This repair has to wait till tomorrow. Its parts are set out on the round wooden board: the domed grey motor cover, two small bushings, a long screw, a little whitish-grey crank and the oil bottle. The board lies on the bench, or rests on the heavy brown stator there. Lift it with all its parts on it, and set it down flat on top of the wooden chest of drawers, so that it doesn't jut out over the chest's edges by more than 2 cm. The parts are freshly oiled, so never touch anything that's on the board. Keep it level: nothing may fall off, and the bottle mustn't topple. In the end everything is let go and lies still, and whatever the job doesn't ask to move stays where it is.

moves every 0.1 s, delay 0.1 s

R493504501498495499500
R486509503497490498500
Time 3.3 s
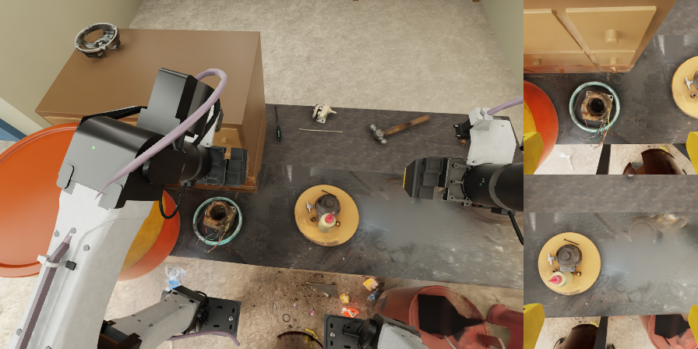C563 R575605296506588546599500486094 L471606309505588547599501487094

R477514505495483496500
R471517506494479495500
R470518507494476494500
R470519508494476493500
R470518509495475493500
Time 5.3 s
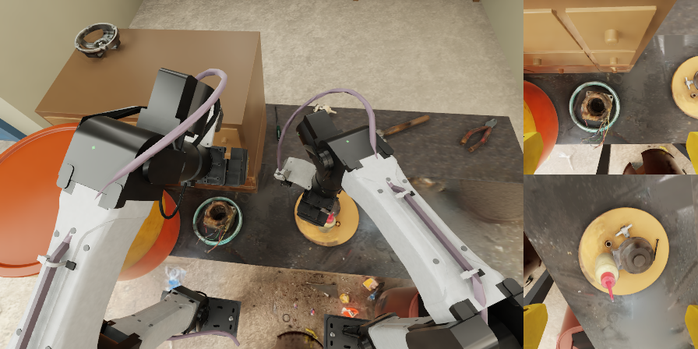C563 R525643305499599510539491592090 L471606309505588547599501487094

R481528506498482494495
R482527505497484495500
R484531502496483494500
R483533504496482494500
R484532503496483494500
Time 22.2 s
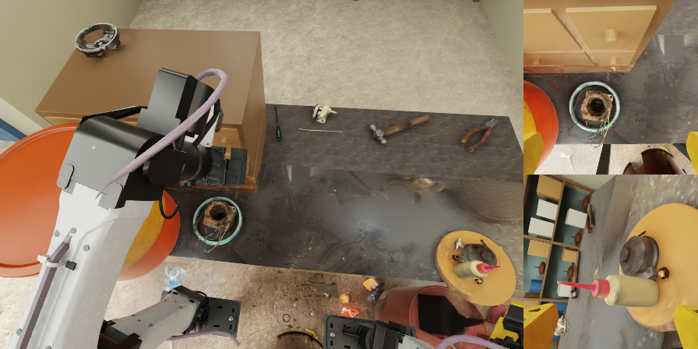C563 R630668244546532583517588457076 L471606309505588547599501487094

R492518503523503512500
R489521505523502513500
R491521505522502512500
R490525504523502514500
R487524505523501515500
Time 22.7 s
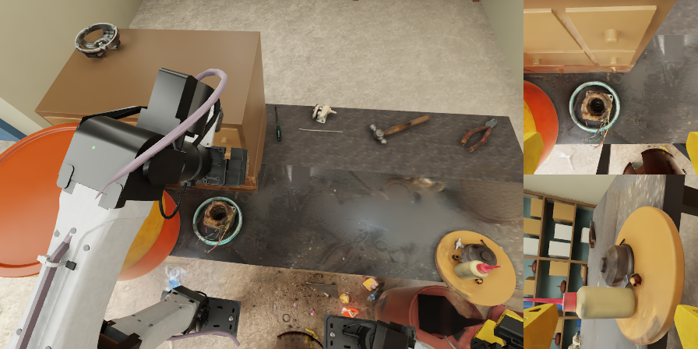C563 R632682240552522582505596471076 L471606309505588547599501487094

R486520506521500513500
R488514506518499510500
R490508506516498508500
R492504506514497506500
R494500506512497504500
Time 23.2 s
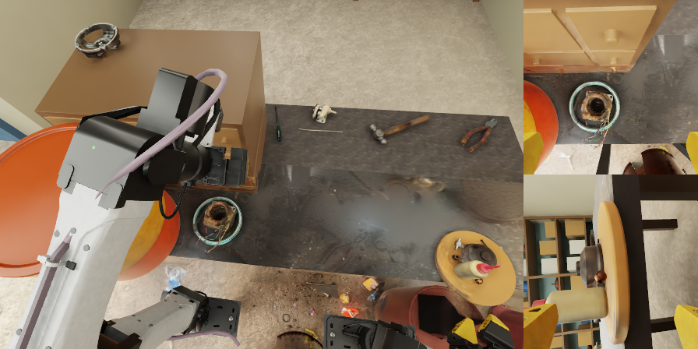C563 R631695239556517581490599486076 L471606309505588547599501487094

R495496506510496501500
R497490506509496499495
R499486504507496497495
R499485504507495498500
R499485504507495497500
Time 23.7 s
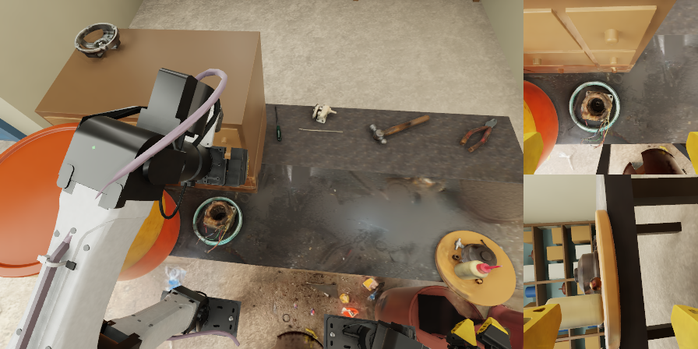C563 R632696237558514580489599491071 L471606309505588547599501487094

R500484503505495494500
R496487506506495498500
R493489508506494501500
R493490509506494500500
R493490509504493499500
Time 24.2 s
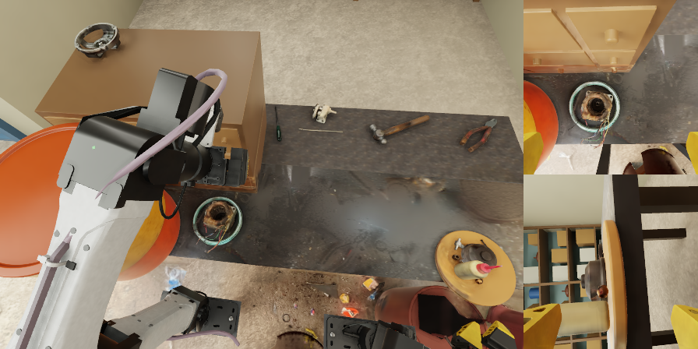C563 R634695236560511579493599492071 L471606309505588547599501487094

R492491509505493499500
R493489509503493497500
R495488507502494495500
R495492506502496499500
R497494504501497499500
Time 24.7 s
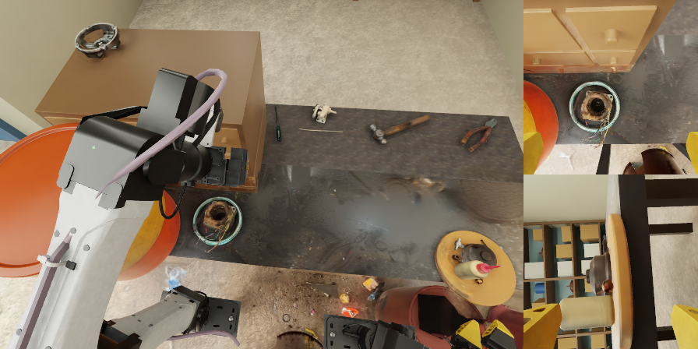C563 R633694237557507582493600496071 L471606309505588547599501487094

R498496503
R501496501
R501497501
hold
hold
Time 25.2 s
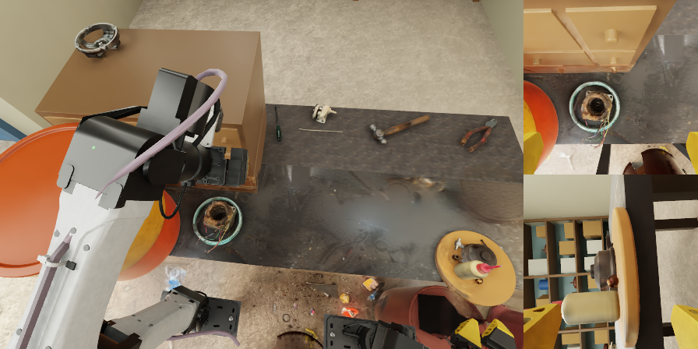C563 R632693237556507583493600497071 L471606309505588547599501487094

hold
hold
hold
hold
R501503503500499500500
R501505507500497500500
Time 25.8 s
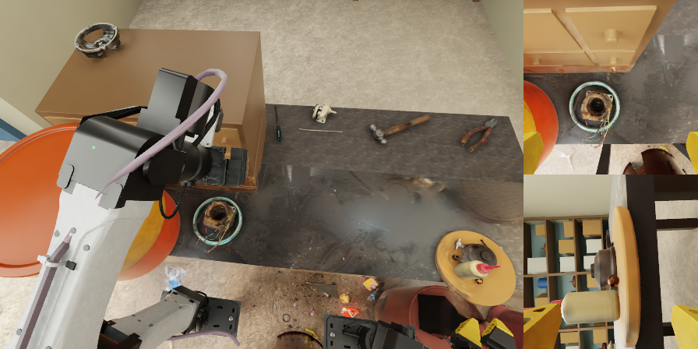C563 R632692238555507583494600496071 L471606309505588547599501487094

R502510515501493500500
R503514520501490500500
R502516524502489501500
R498516523502489502500
R497515519503491503500
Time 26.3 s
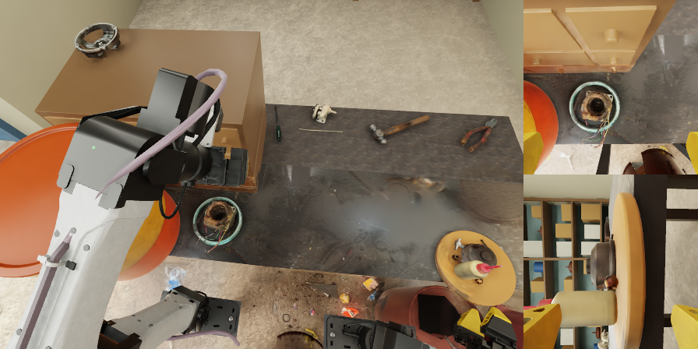C563 R634694245546506589499600494071 L471606309505588547599501487094

R498511515502492501491
R498510513502493501491
R497510511502494502500
R497510510502495503500
R497510509502495502488
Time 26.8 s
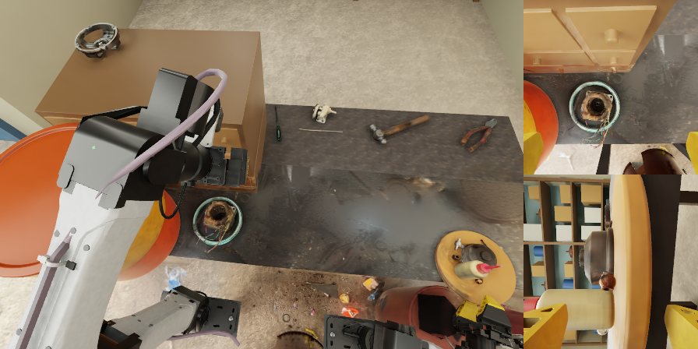C563 R634695251537505593501600494063 L471606309505588547599501487094

R497509509502495502488
R497510507502496503494
R496510505502497504487
R496510504502498504487
R497509503502498503494
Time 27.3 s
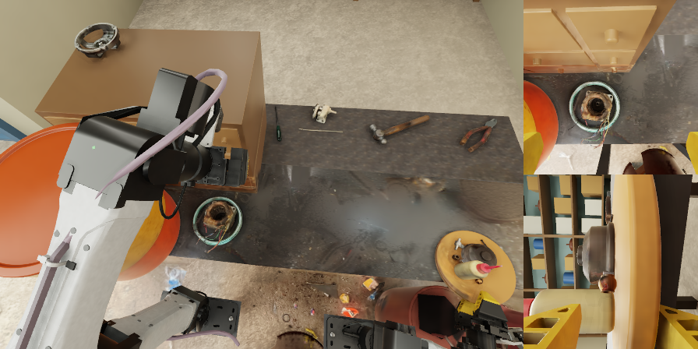C563 R635695253533505594501600495042 L471606309505588547599501487094

R497509502502498503500
R497510501502499504500
R496510501502499504500
R496510501502499504500
R497508501502499504500
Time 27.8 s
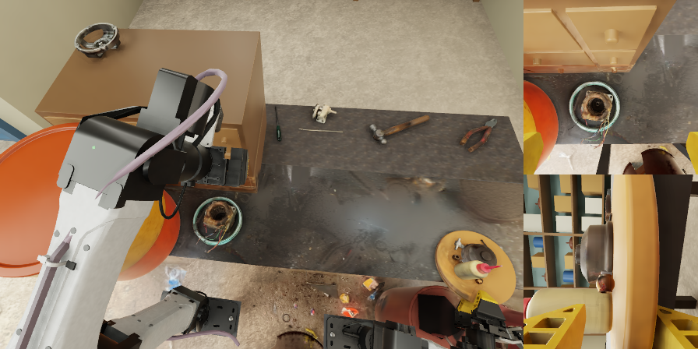C563 R634696254532504595501600495039 L471606309505588547599501487094

R499504500
hold
hold
hold
hold
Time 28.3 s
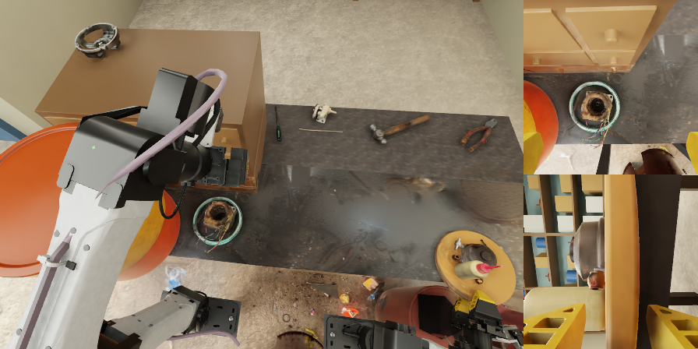C563 R634697254531504595499600497039 L471606309505588547599501487094

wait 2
R500500500500500500486
R500500500500500500486
R500500500500500500488
R500500500500500500494
R500499500500500500494
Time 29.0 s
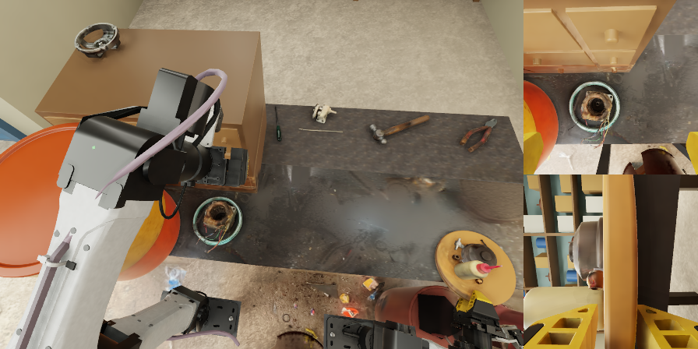C563 R634697254531504595499600497021 L471606309505588547599501487094

hold
R500498500
R500497500
R500496500
R500494500
R500494500500500499493
R500493500500500499493
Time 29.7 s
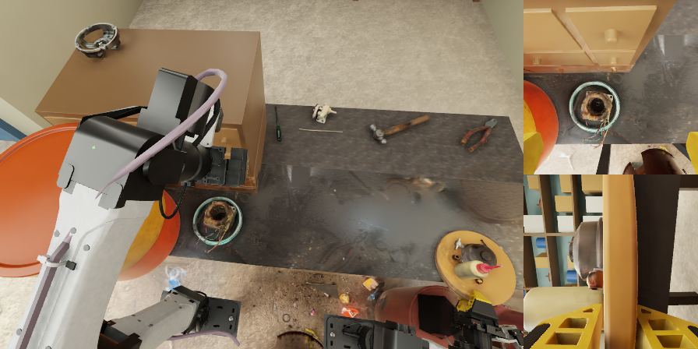C563 R634697254531504595499600497016 L471606309505588547599501487094

R500492500500500499495
R499492500499500499495
R499490500499501499487
R500489500499501498487
R500487500499501498488
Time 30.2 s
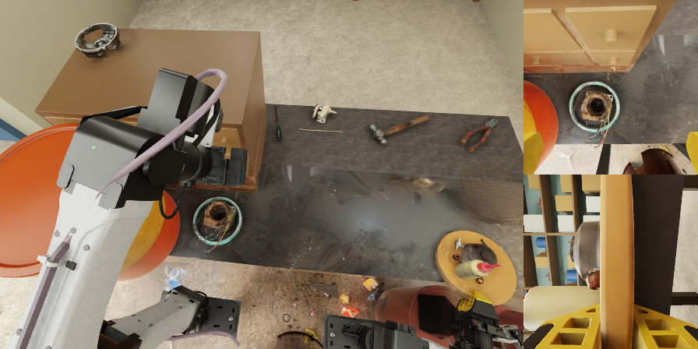C563 R634696254531504595499600497014 L471606309505588547599501487094

R500485500
R501481500
R501478500
R502476499500500497490
R503474499500499496490
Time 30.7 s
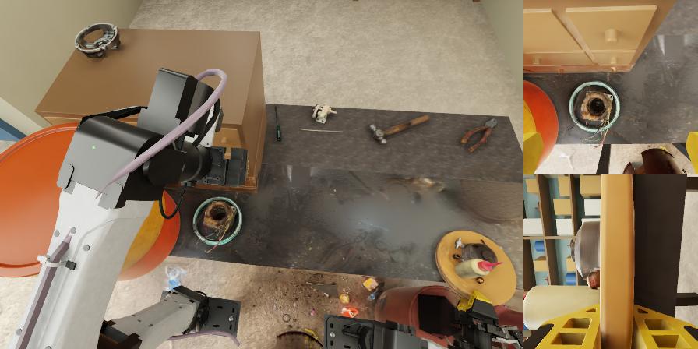C563 R633695254534505594497600495014 L471606309505588547599501487094

R502476500501498495490
R501477500501497495490
R499479501502496495490
R497480502502495496490
R497480502502495495490
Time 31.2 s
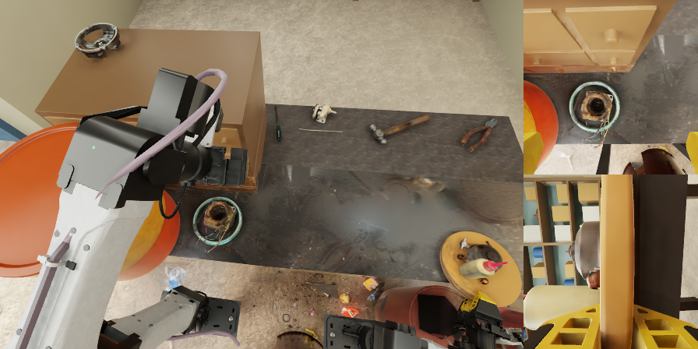C563 R635694253537507593497600494014 L471606309505588547599501487094

R496481502502495495490
R497482502501495495490
R497486501501495496490
R498492501500497496490
R498496501500498495490
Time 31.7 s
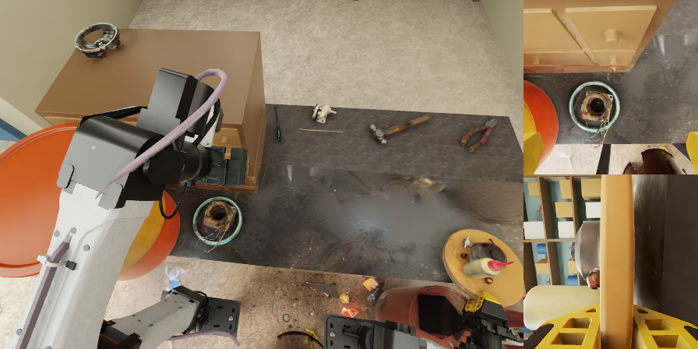C563 R635689254534505594498600495014 L471606309505588547599501487094

R497499501
R496502501502498502490
R495504501502498504490
R496504501502498504490
R497502501
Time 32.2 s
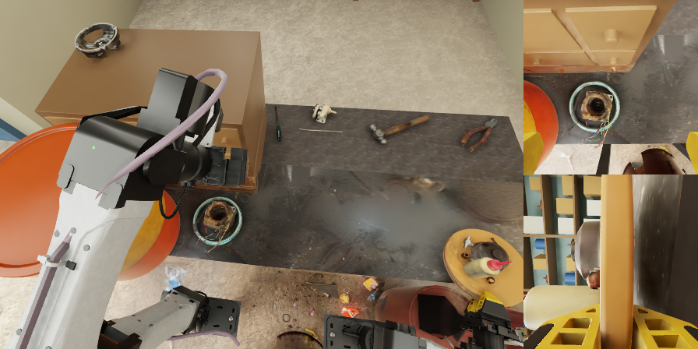C563 R635689254534504594501600495014 L471606309505588547599501487094

R498500501
hold
R498500501
R498500501
R498500501
R498500501
R498500501
R498499501
R498499501
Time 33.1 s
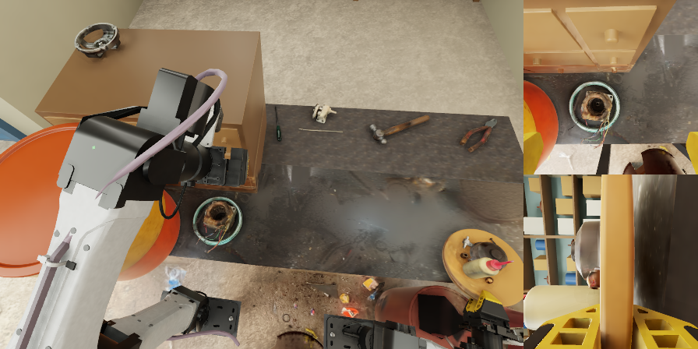C563 R634689254534505594500600495014 L471606309505588547599501487094

R498499501
R498499501
R498498501
R497498501
R498496502
R498494503500498499490
R497488507500496498490
R498481510500495496490
R498468516499493492490
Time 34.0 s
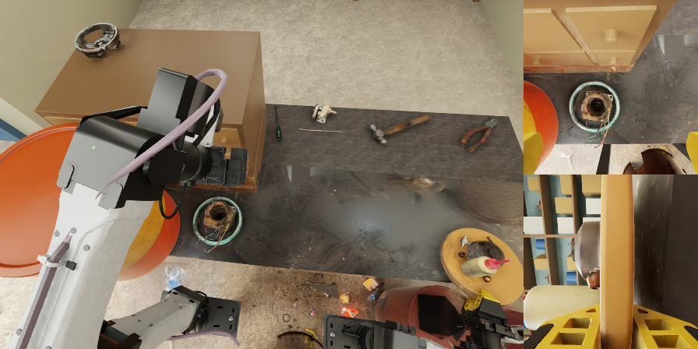C563 R634690255532505595499600495014 L471606309505588547599501487094

R498458521499492492490
R495450528499489492490
R493446533500488494490
R490442539500487494490
R488441543500486496490
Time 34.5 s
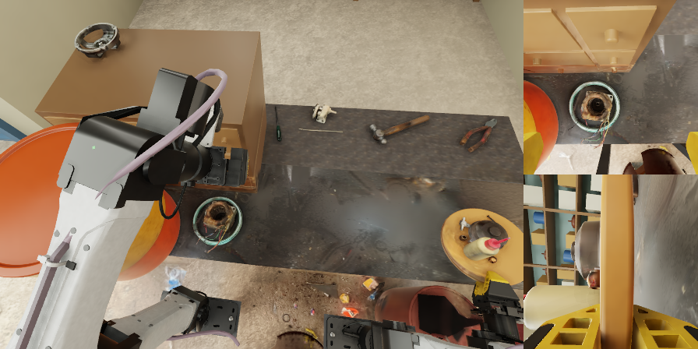C563 R633675266518503598512599494014 L471606309505588547599501487094

R485441545500486498490
R484442545500488498490
R483444545500490499490
R484446544500491502490
R485447544499494503490
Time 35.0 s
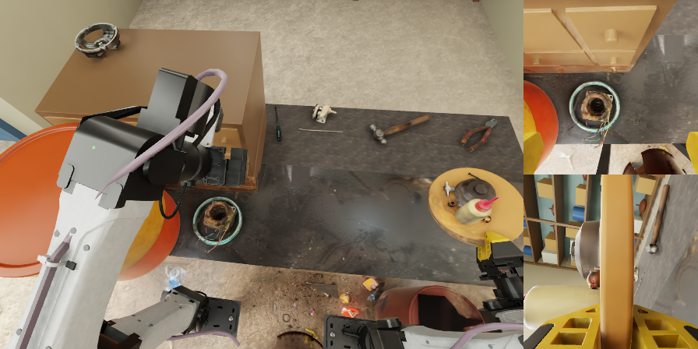C563 R623654286490501599517599501014 L471606309505588547599501487094

R489445544499496502490
R491442544500499499490
R492440544501501497490
R491439544501503498490
R492438545502505499490
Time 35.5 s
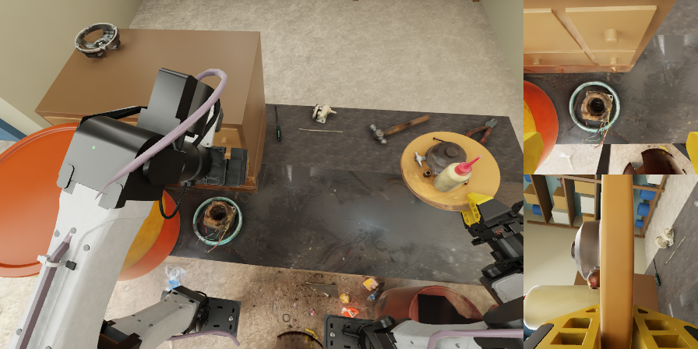C563 R606636303462500592511599505014 L471606309505588547599501487094

R492435545503507498490
R492434546503509499490
R491432546503510499490
R491429546505511498490
R490427545506512497490
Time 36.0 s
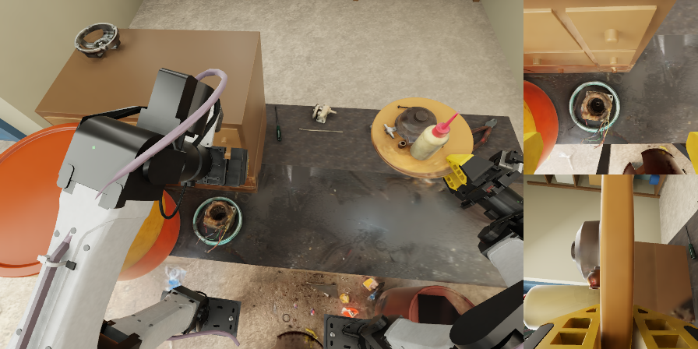C563 R589618317441499580507600506014 L471606309505588547599501487094

R487426545506513498490
R483430546505512499490
R480432546505512499490
R483443543504513499490
R486454540504514499490
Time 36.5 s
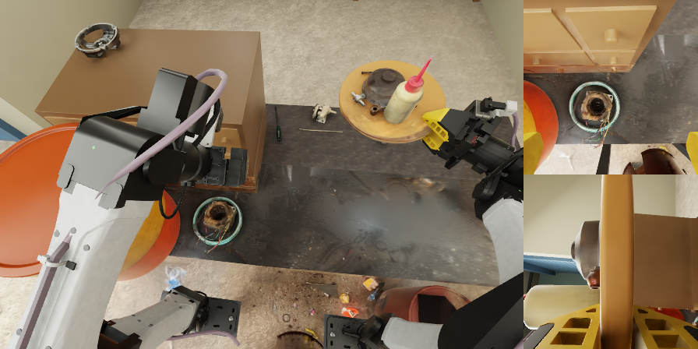C563 R571600329426499567504600506014 L471606309505588547599501487094

R489464540502515500490
R502472536502518500490
R501479538501517501490
R497484541500516501490
R489486544499514502490
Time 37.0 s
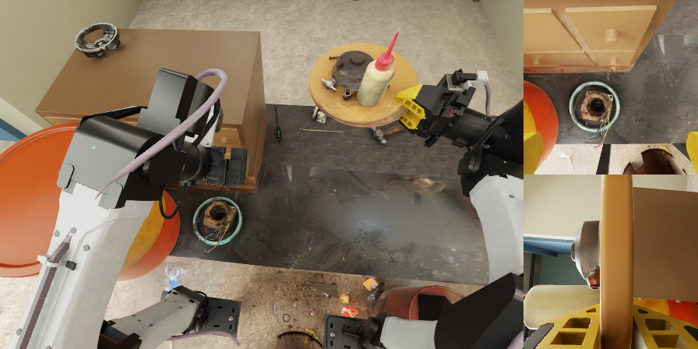C563 R558593334418500557503600505014 L471606309505588547599501487094

R495485540500516501490
R494484539501516501490
R491482540502515500490
R483482542501514501490
R490483539502515500490
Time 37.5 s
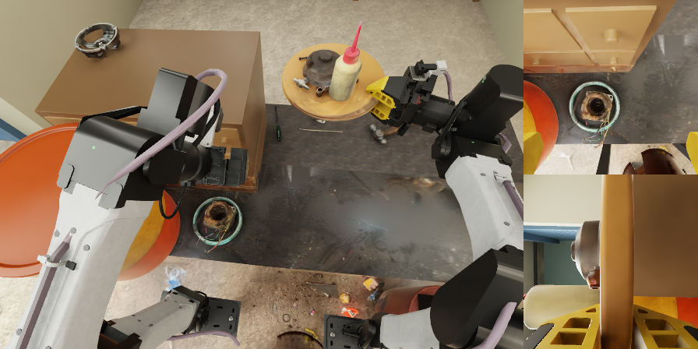C563 R545594340412500547501600502014 L471606309505588547599501487094

R489483538502515500490
R487482540503515500490
R481482542503513500490
R486482538503515501490
R485482538503515501490
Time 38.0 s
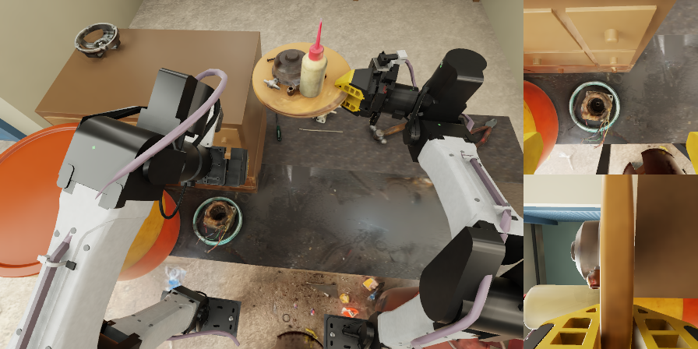C563 R529595345406500533500600500014 L471606309505588547599501487094

R483481539503515501490
R477480541503514501490
R483480538503515501490
R482481538503515501490
R480481540503515502490
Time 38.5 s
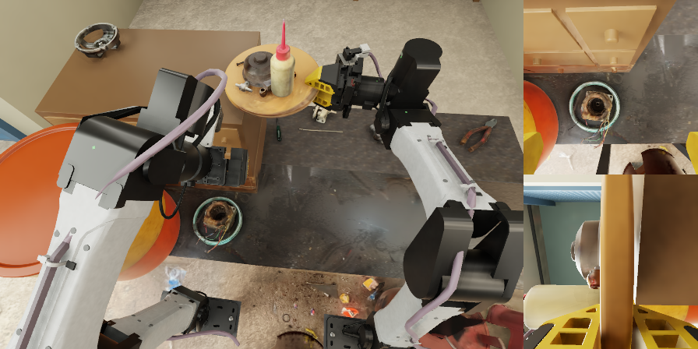C563 R517596348403500523500600500014 L471606309505588547599501487094

R476482540503515502490
R471487539502514502490
R472488538502514502490
R480486538502516502490
R485484537502518502490
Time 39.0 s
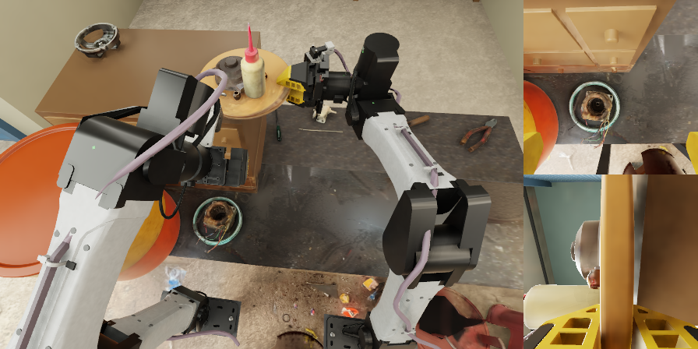C563 R503598352401499511499600498014 L471606309505588547599501487094

R489482536503519502490
R491480535504519502490
R494480535504520502490
R496479534504520502490
R497478534504521502490
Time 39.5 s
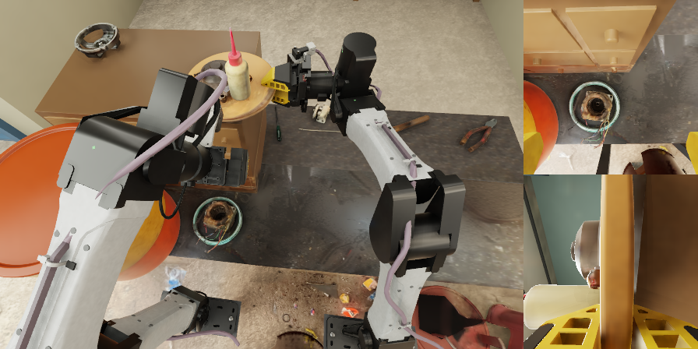C563 R496600353400499506499600498014 L471606309505588547599501487094

R497477534504521502490
R497477533504521502490
R497480534503521501490
R498483534502521500490
R501484534503522500490
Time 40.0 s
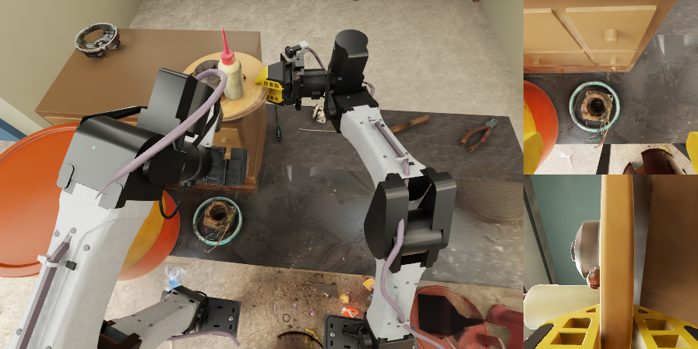C563 R492600354400500503500600497014 L471606309505588547599501487094

R503482533505522500490
R504480533506523501490
R505479532506523501490
R505480532506523501490
R505480532505523501490
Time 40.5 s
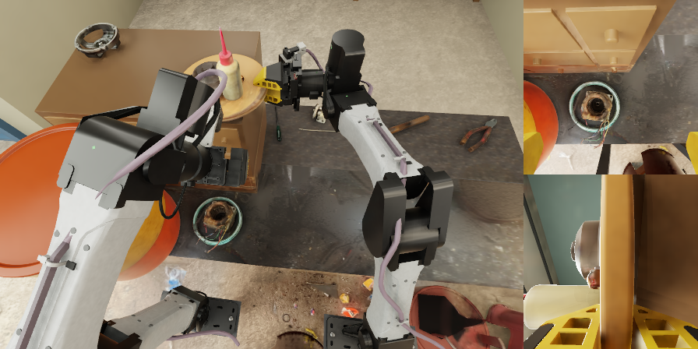C563 R492601354400500503500600496014 L471606309505588547599501487094

R504481531505522501490
R505483529504520501490
R504488526503518501490
R504492523501516500490
R504494520500515500490
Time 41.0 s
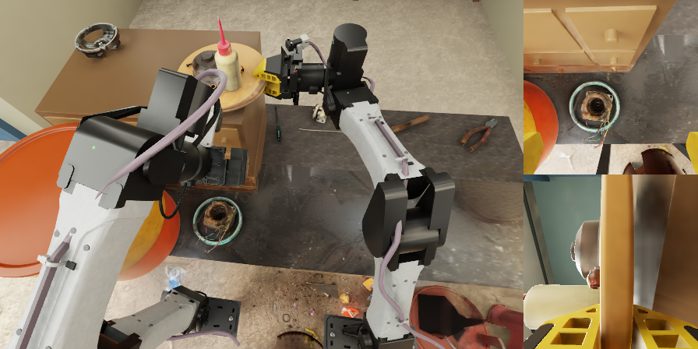C563 R492597357400500510500600499014 L471606309505588547599501487094

R504495517501513500490
R503496514501510500490
R503496510501508500490
R502496506501506500490
R502496503501504500490
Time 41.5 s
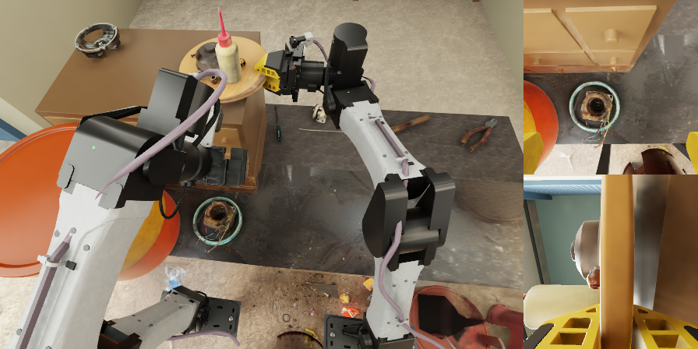C563 R492597362402500520500600499014 L471606309505588547599501487094

R501496500
R500496498
R500496496
R500496496
R500496496
R500496497
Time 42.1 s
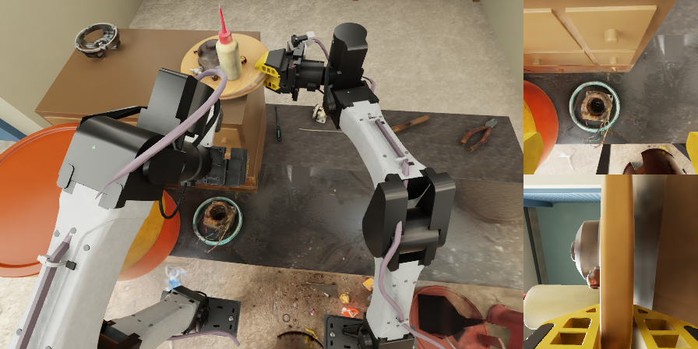C563 R493597363403500523500600499014 L471606309505588547599501487094

R500498497
hold
hold
R500503500
R500504501
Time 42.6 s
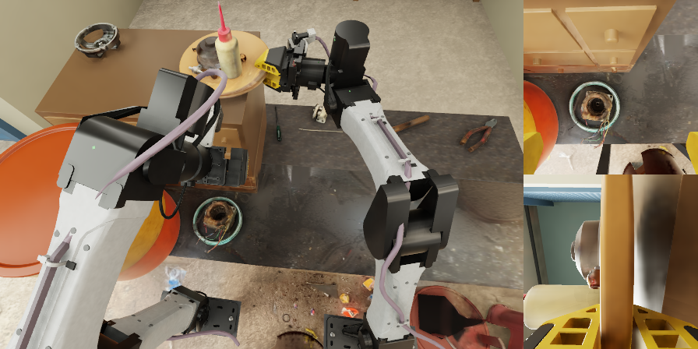C563 R493596362403500523500600500014 L471606309505588547599501487094

R500504500
R499509500
R498514501
R497517501
R497516501
R497515501
R497515501
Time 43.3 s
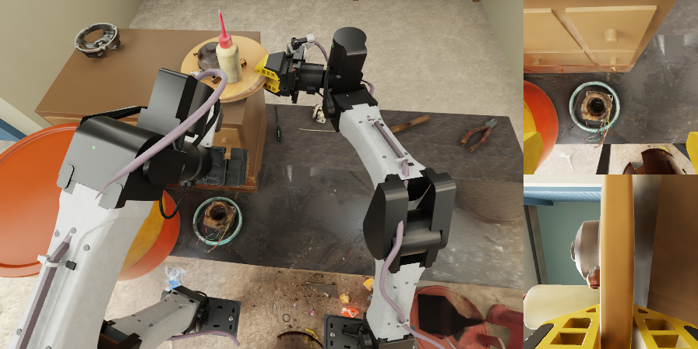C563 R493599362403500523500600500014 L471606309505588547599501487094

R497515502
R498514502
R498514502
R498515503
R499513503
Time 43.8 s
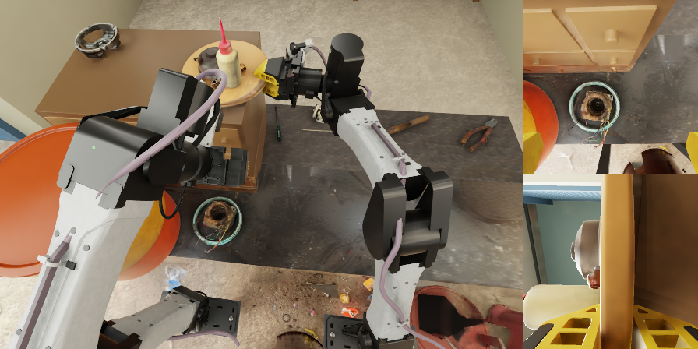C563 R492602362403500522500600501014 L471606309505588547599501487094

R499511503
R499510503
R498510503
R499510503
R499509503
R499508503
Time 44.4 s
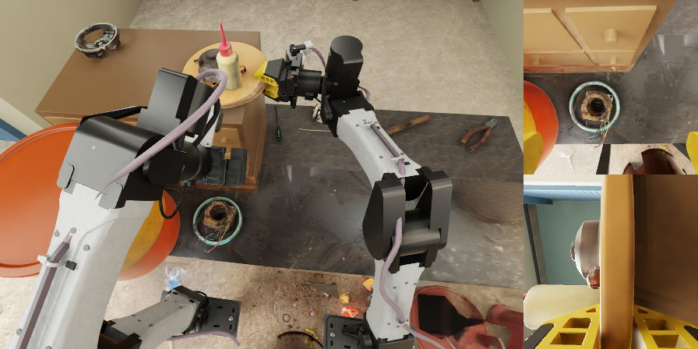C563 R492602362403500522500600501014 L471606309505588547599501487094

R499507503
R499507502
R499507502
R500507502
R500506502
R500506502
R500506502
R500506502
R500506502
R500506502
R500506502
R500505502
R500505502
R500505502
R500505502
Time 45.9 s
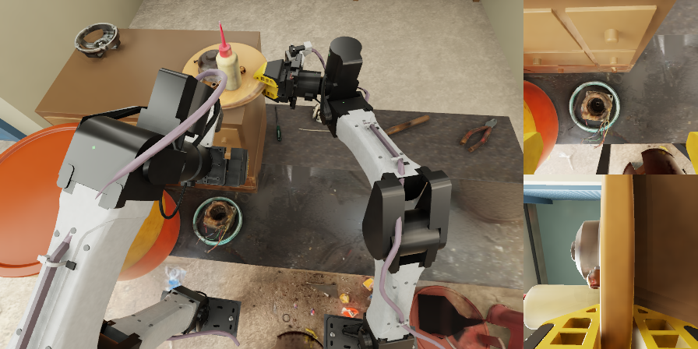C563 R492603362402500522500600501014 L471606309505588547599501487094

R500504502
R500504502
R500504502
R500504501
R500504501
R500504501
R500504501
R500503501
R500503501
R500503501
R500503501
R500502501
R500501501
R500501501500500500506
hold
R500500501500500500514
